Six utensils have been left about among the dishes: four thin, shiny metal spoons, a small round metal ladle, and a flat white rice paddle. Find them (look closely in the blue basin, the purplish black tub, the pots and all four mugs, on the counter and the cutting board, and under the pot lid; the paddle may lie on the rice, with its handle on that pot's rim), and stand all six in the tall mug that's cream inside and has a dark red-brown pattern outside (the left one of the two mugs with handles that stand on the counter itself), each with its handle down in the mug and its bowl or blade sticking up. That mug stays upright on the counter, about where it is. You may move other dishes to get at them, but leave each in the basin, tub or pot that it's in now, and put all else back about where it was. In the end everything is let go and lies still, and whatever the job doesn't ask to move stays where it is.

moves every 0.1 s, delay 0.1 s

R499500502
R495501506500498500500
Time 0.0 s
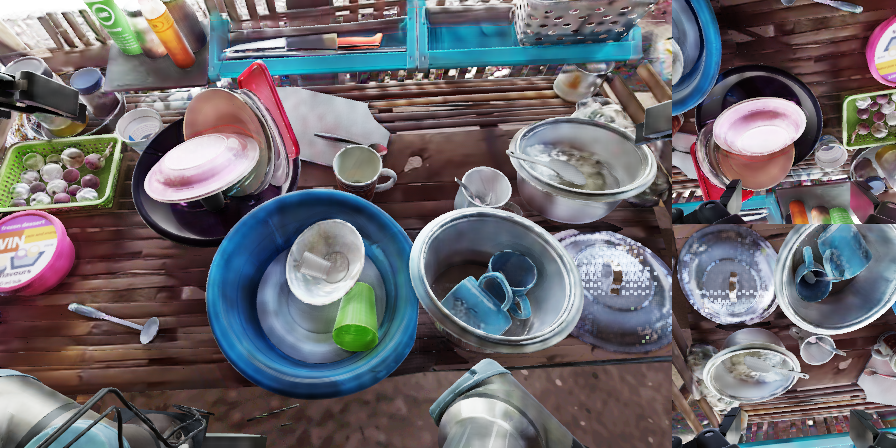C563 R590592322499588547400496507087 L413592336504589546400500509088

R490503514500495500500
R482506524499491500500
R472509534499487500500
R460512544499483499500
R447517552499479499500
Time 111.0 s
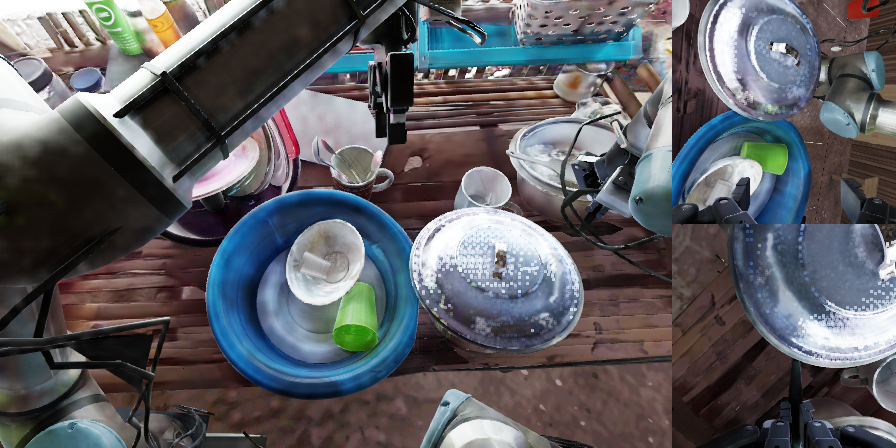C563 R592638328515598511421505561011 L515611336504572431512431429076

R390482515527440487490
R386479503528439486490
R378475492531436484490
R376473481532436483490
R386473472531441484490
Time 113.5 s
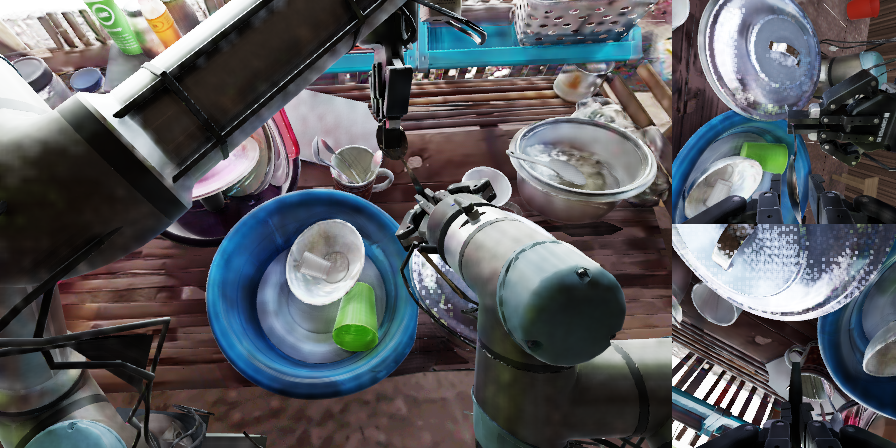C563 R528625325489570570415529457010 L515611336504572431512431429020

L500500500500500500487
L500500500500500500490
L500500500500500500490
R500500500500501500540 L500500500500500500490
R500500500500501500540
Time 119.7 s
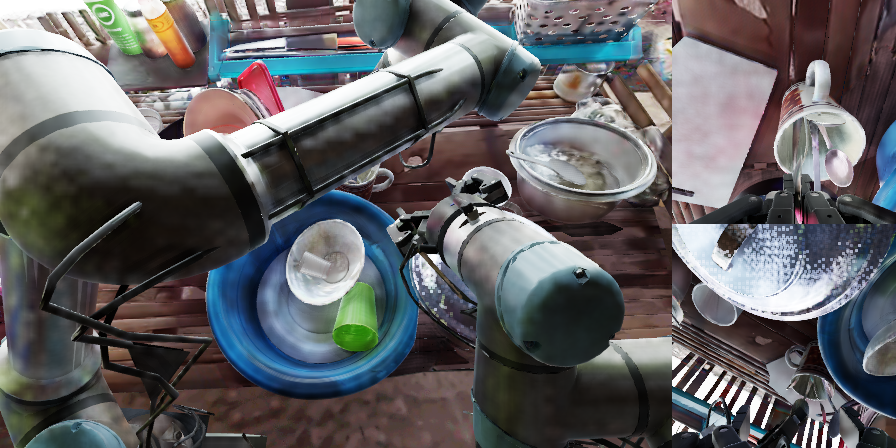C563 R528625324489570570414529457074 L503654376454588494506497400007

L500504500500500500522
L500502500500500500522
L500502500500500500522
L500501500500500500513
hold
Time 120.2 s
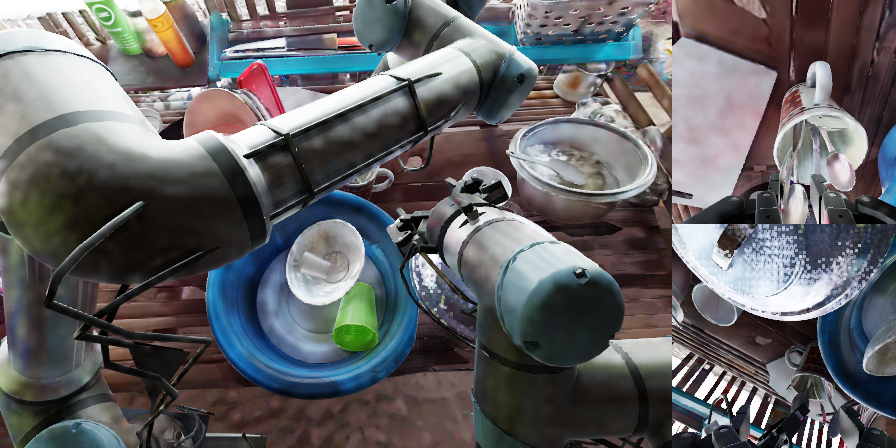C563 R528625324489570570414529457074 L503655376454588494506497400029

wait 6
L501489500
L503477500
L507456498500499499500
L511438497500497498500
L513427485498491495500
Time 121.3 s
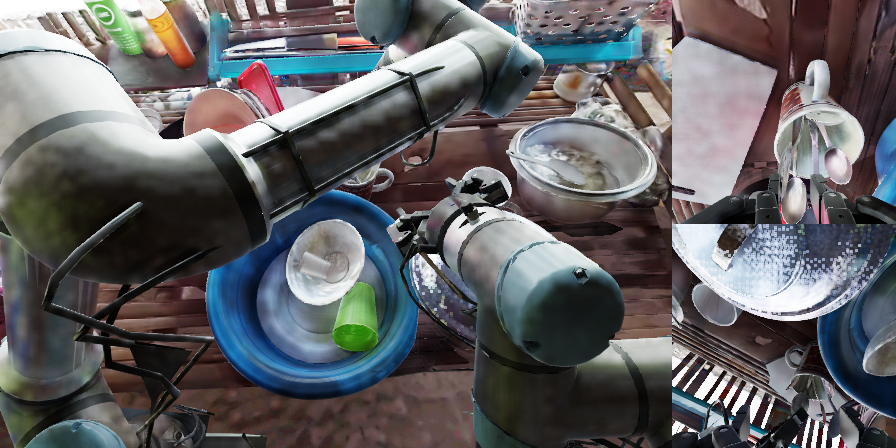C563 R528625324489570570414529457074 L504651376454588494506497400029

L513422474497486492500
L512425464495481488500
L511429458494477486500
L510436457494475485540
L510442457494473484540
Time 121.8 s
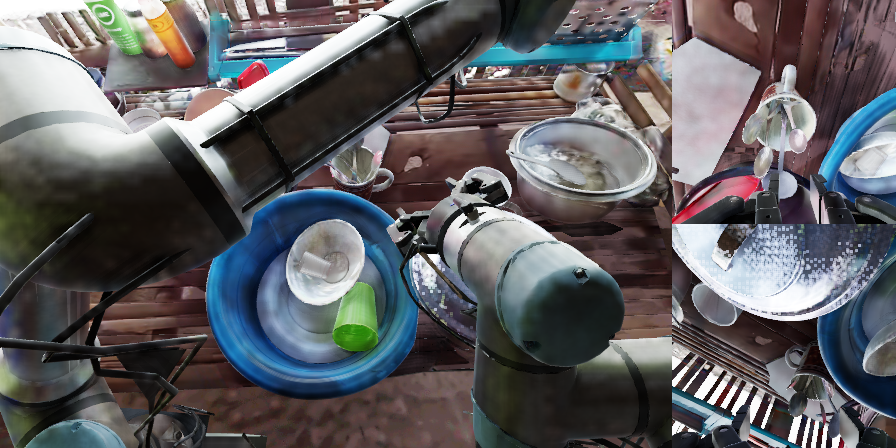C563 R528625324489570570414529457074 L508630368463592485520492402029

L509448459494473484540
L509453461493472484540
L508457463493472484535
L508460465493472484521
L508461466493473484507
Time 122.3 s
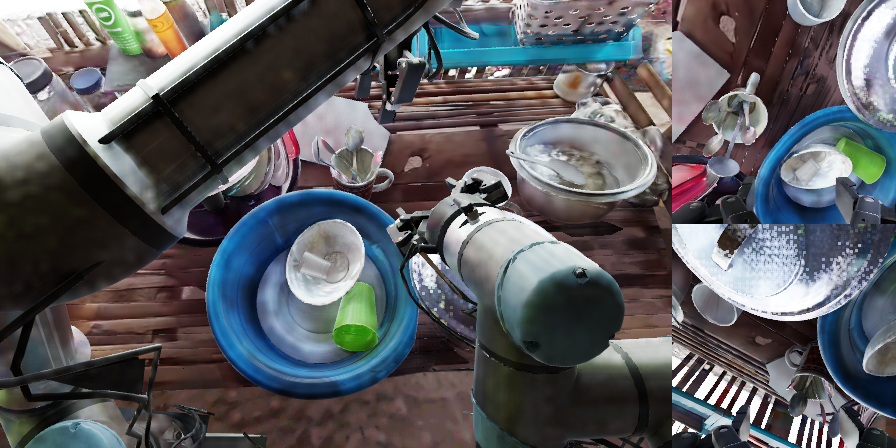C563 R528625324489570570414529457074 L510616356485594471545480413069

L508462466493473484507
L508462467493473484500
L508463467493473484500
L508463467493472484500
L507463467493472484500
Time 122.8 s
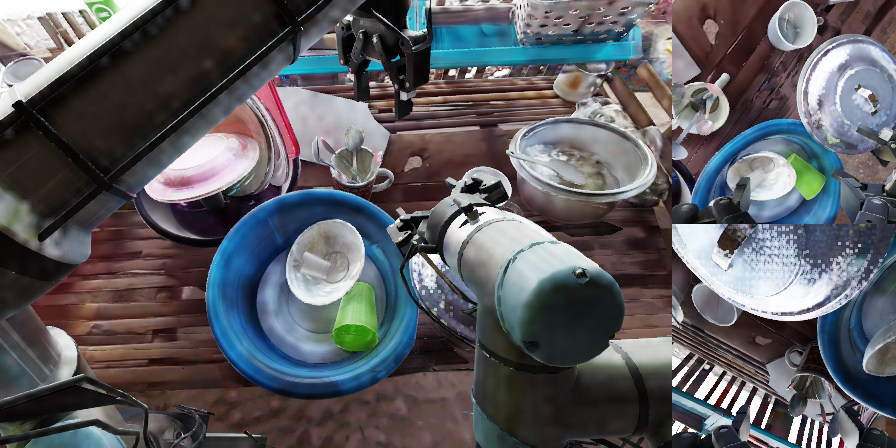C563 R528625324489570570414529457074 L513605346510592463563465430075

L507462467493472484500
L507462467493473484500
L507463467494474484500
L507464468494474485500
L506469473495478487500
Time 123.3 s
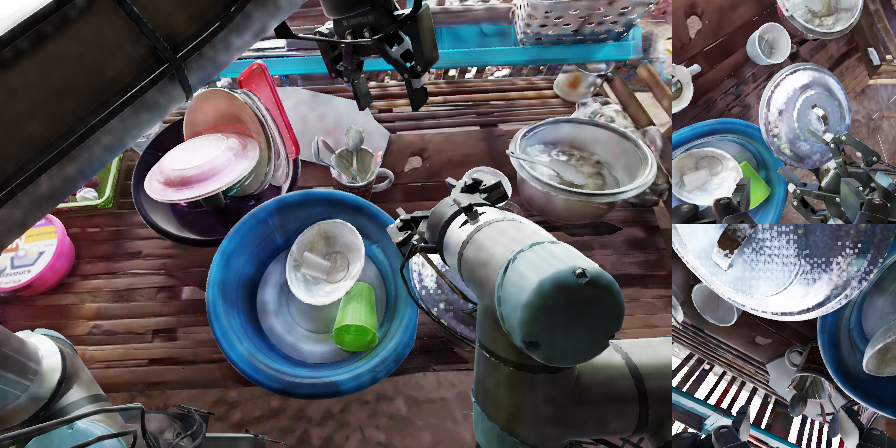C563 R528625324489570570414529457074 L516593335538585464573449456075

L504474478495482489500
L503482485497488492500
L501488490498492495500
L500493494499496497500
L500495497
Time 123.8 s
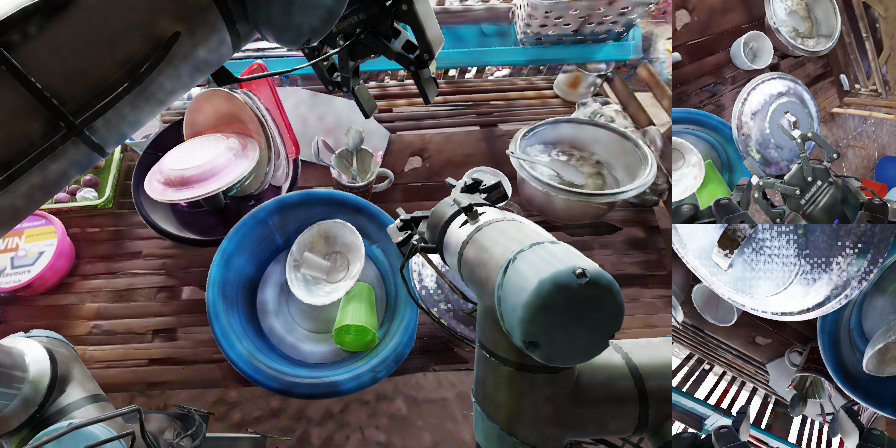C563 R528625324489570570414529457074 L517588330550580467574441468075

L500497498
L500497499
L500498499
L500498499
L499498500
L499498500
L499498500
L499498500
L499498499
L500498499
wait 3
R501501501499500501500
R504504503497502501500
R507508505492504501500
R512512508487507502500
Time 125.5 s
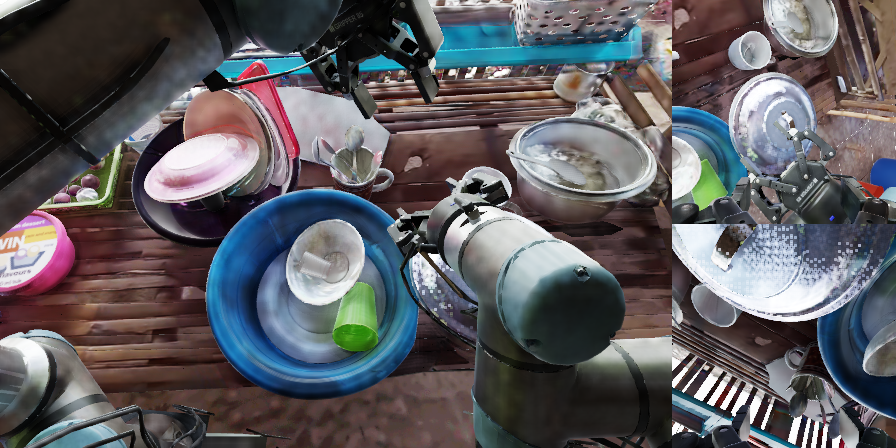C563 R528626325489571570414528457074 L517587329551580467574440470075

R517517510481510503500
R522522511476512503500
R526525510472515504500
R530526507468517504500
R533526503464520504500
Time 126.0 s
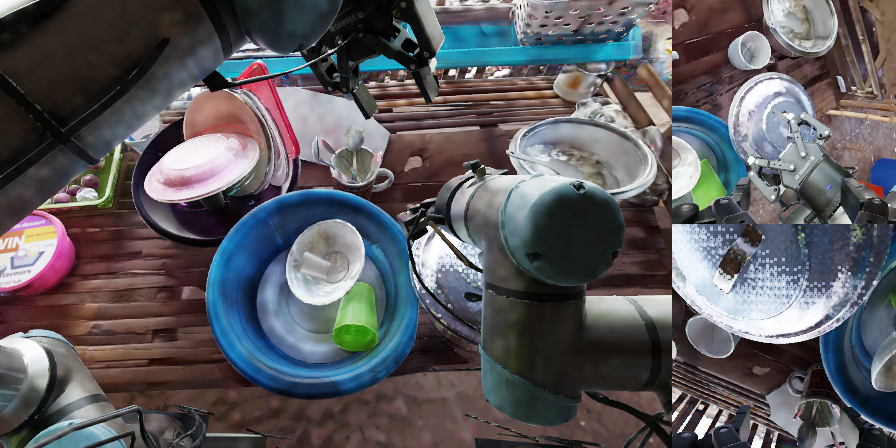C563 R534632328494585552409516463074 L517587329551580467574440470075

R535525498462521504500
R536522493459523504500
R537518488458523504500
R536512483458524503500
R535506479458524503500
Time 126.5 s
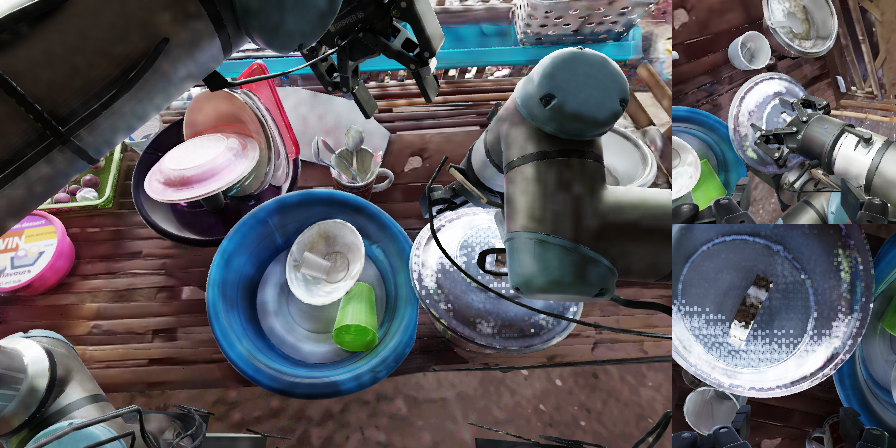C563 R544639327497598519402501479074 L517587329551580467574440470075

R533500477459523502500
R530495475460522502500
R528490475463520502500
R525487476465518501500
R521484478469516501500
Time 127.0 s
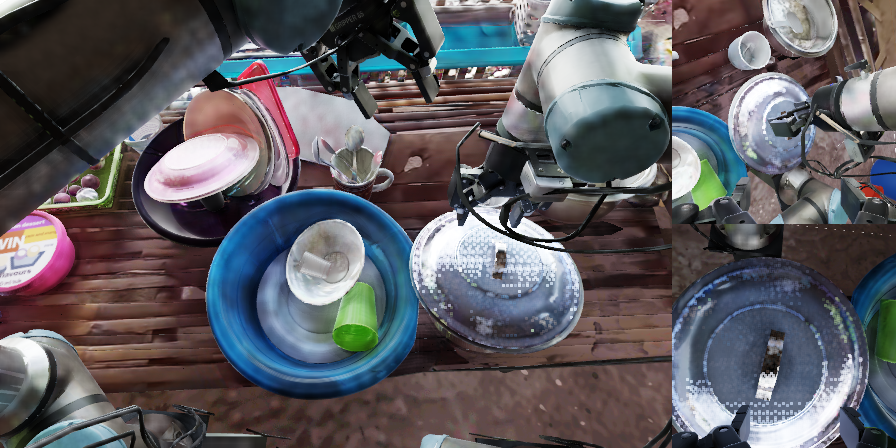C563 R553639320494597478400494504074 L517587329551580467574440470075

R518484481473513501500
R514485485479511501500
R510488489484508500500
R507492493490505500500
R504495496494503500500
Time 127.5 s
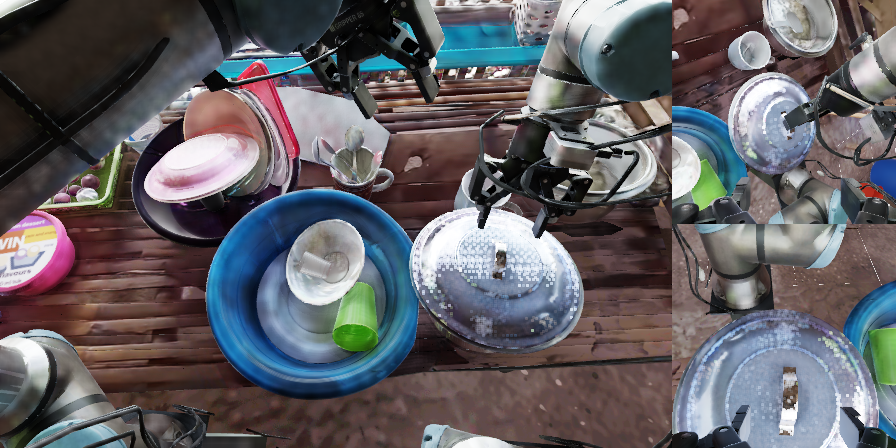C563 R558635314488588455402496519074 L517587329551580467574440470075

R502498498497501500500
hold
hold
hold
hold
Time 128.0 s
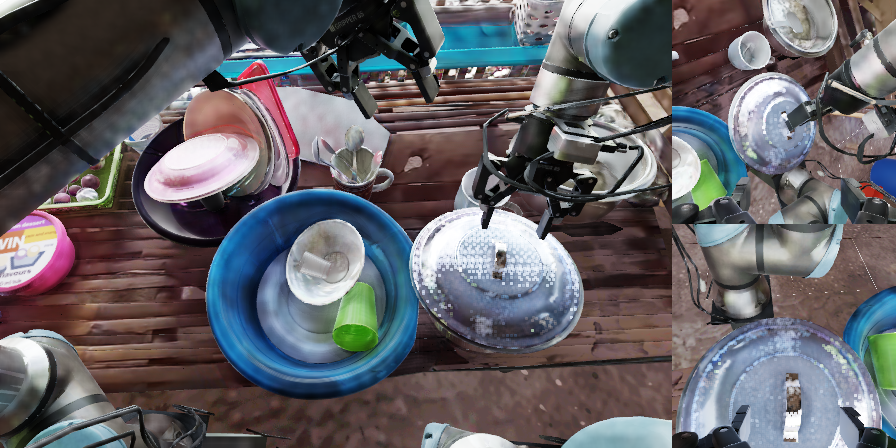C563 R559634314487586451402497520074 L517587329551580467574440470075

R500505497500500500465
R499510494500500500465
R498515491500500500465
R497518489
R497516491500501500478
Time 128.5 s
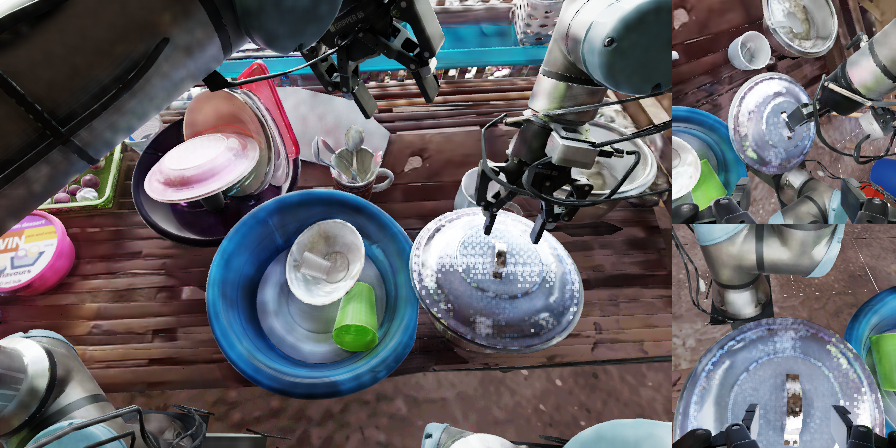C563 R559636313487586451402497520055 L517587329551580467574440470075

R497517490500501500492
R496517490
R496518489
R497516491
R497512493
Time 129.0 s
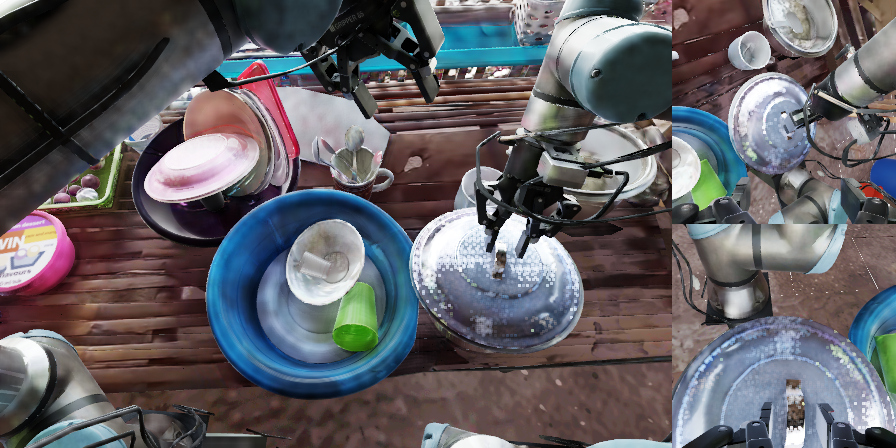C563 R558641310487586451402497521040 L517587329551580467574440469075

R498508496
R499504497500500500460
R499502499500500500460
R499501499500500500460
hold
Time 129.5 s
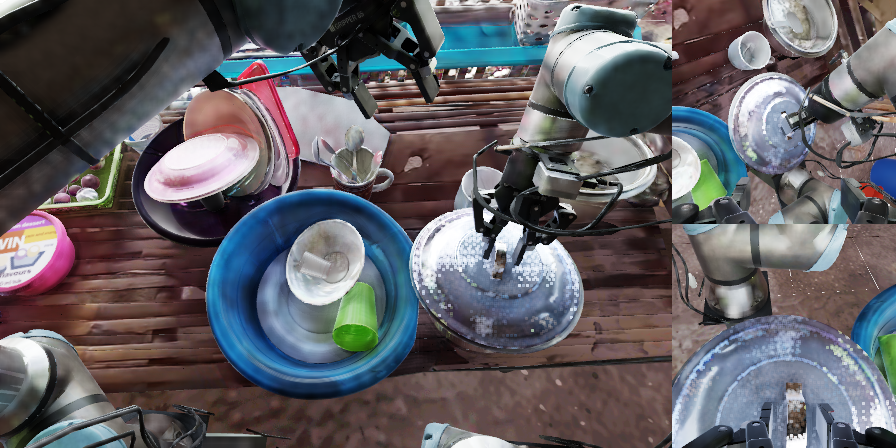C563 R557643308487586451402497521034 L517587329551580467574440469075

R499500499501500500472
R499500499501500500483
R500500500501500500483
R500500500500500500483
R500500500
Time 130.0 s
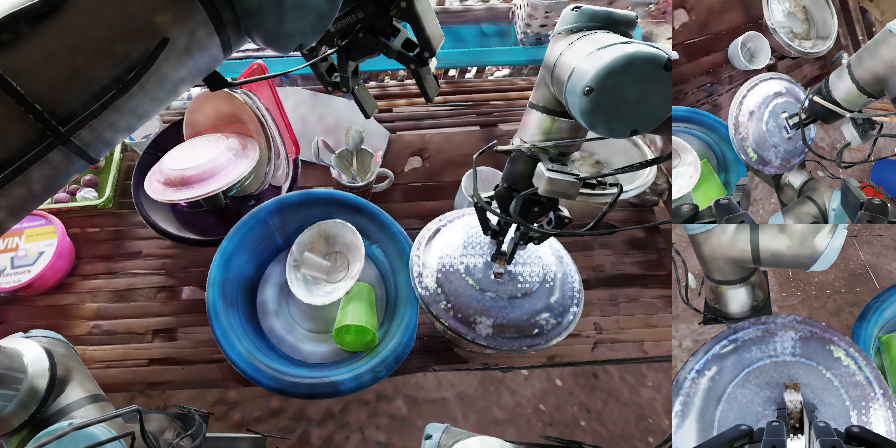C563 R557643308487586451402497521016 L517587329551580467574440469075

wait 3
R500493501
R500486502
R503476502
R506468502
R507468501
R509470501
R507478500
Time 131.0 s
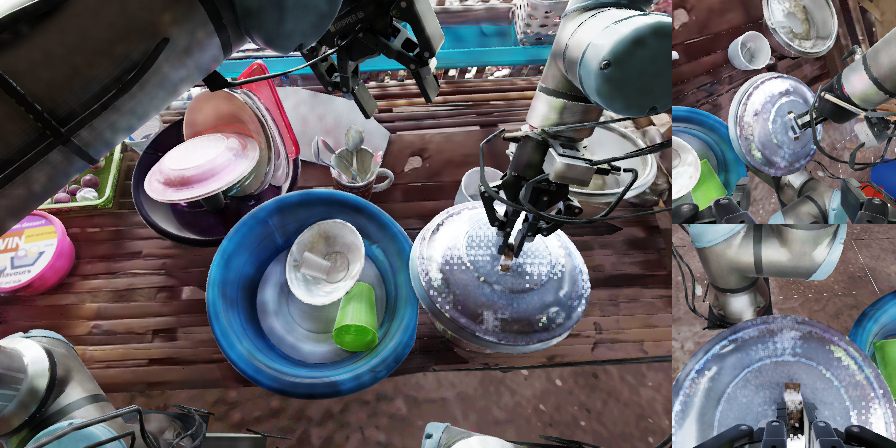C563 R558637309487586451402497521016 L517587329551580467574440469075

R505486500
R503492500
R501495500
R501497500
hold
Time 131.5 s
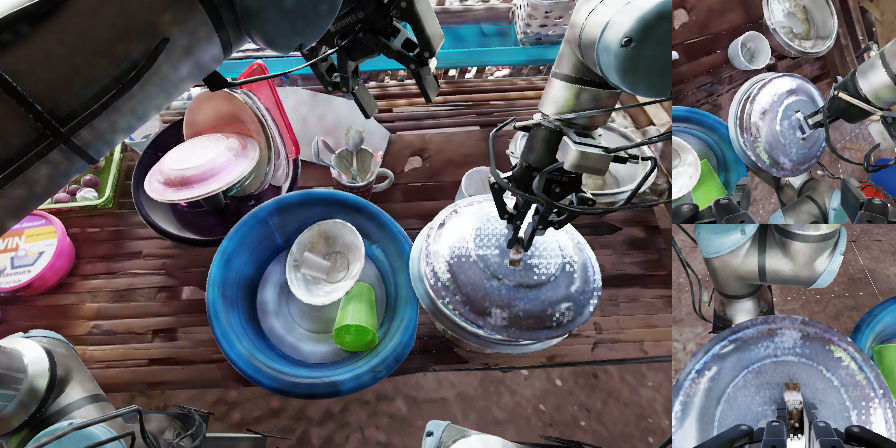C563 R560633309487586451402497521016 L517587329551580467574440469075

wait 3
R509500502
R533501507503500500490
R568503512505499499490
R607504512507499499490
R640504505507499498490
R618503501505499498490
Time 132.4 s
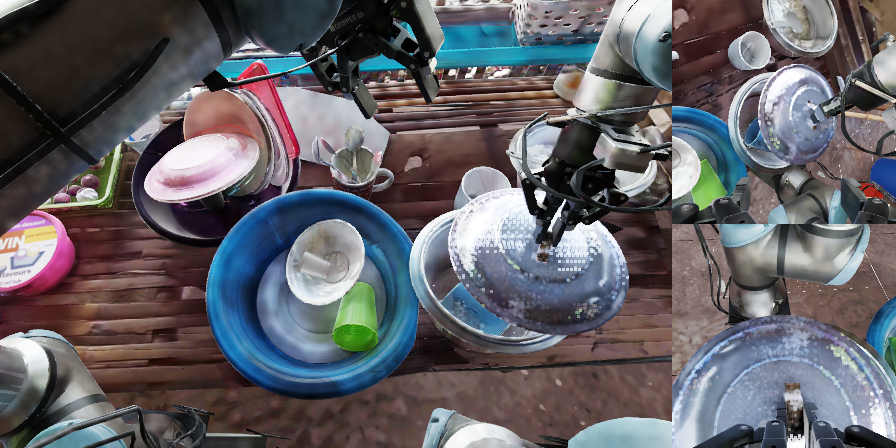C563 R574633311487588454402497520016 L517587329551580467574440469075

R629502488504499497490
R629500476503500497490
R601500478502500497490
R596499472501500497490
R574499474
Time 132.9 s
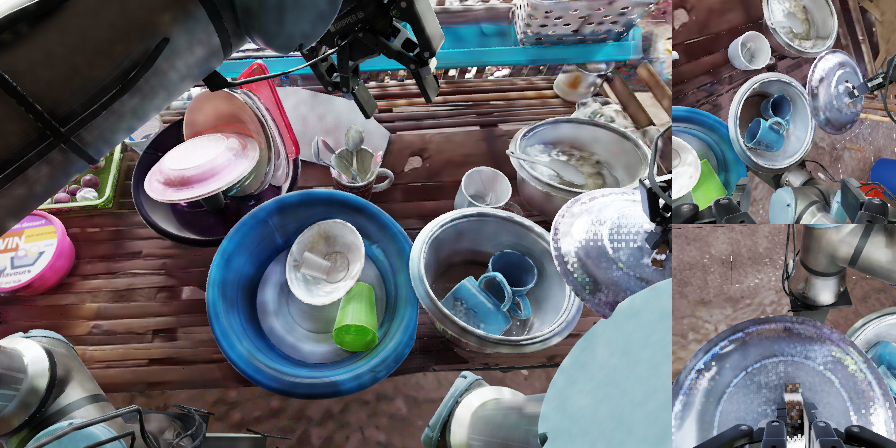C563 R611633307490590458402498520016 L517587329551580467574440469075

R552500481
R533500487
R518500493
R509501497
R504501499
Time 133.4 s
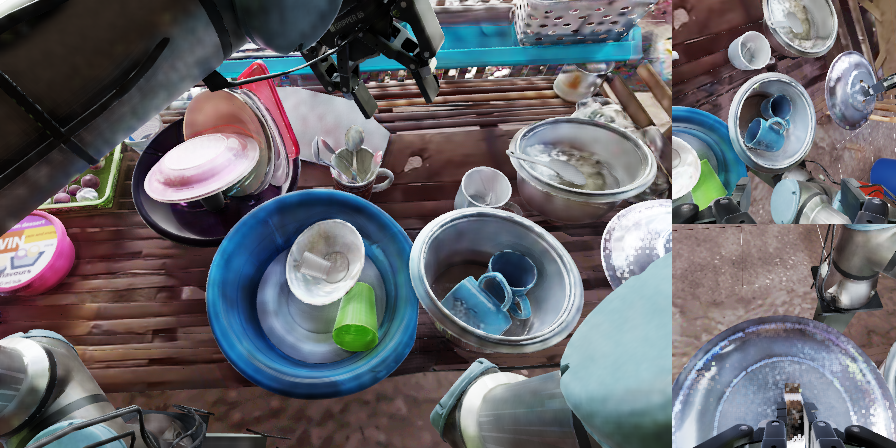C563 R627632302492590458402500520016 L517587329551580467574440469075

R502501500
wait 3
R500507501
R500513501
R499518501
R499522501
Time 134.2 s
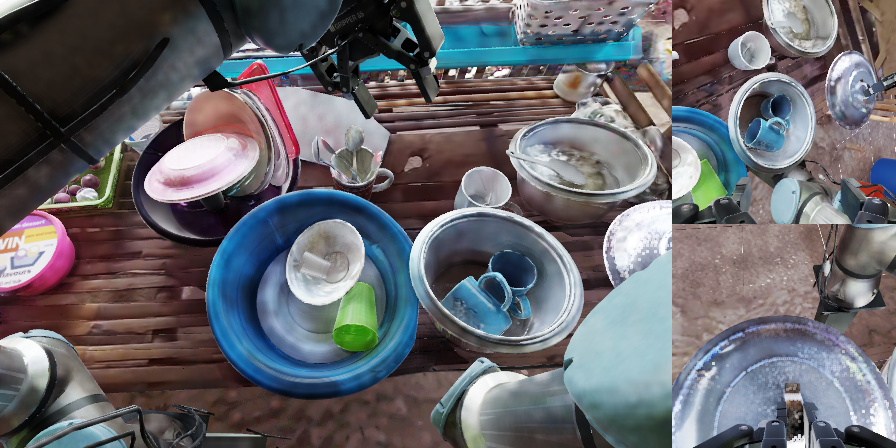C563 R627634302492590458402500520016 L517587329551580467574440469075

R499519500
R498520501
R497520501
R497522502
R496524502
